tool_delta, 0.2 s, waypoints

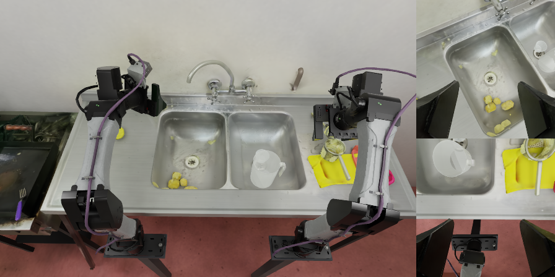R 391 653 457, 1 88 47, 100 -1 -1, 87. L -174 641 591, 51 44 74, 85 -11 -51, 78. Camera 964, 1 83 56, 100 -1 0

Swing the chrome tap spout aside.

L533515536481523512495
